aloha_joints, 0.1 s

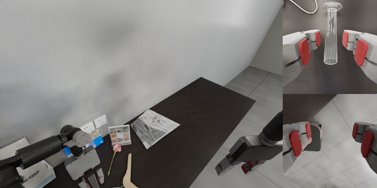R joints -63 67 -124 125 42 -127 -128, 344 -420 268, 3 0 -100, 2 -100 0, 106. L joints -124 -95 138 -39 -36 73 109, 361 270 32, -18 -14 -97, -61 79 0, 62. Torso joints 240. Base. Camera 73 0 936, 79 0 -62, 0 -100 0
[-2.162, -1.664, 2.411, -0.689, -0.629, 1.274, 1.904, 0.58, -1.093, 1.173, -2.168, 2.177, 0.738, -2.221, -2.236, 1.00, 0.240, 0.000, 0.000, 0.000]

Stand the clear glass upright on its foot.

[-2.161, -1.666, 2.411, -0.684, -0.629, 1.268, 1.905, 0.57, -1.093, 1.173, -2.168, 2.177, 0.738, -2.221, -2.236, 1.00, 0.240, 0.000, 0.000, 0.000]
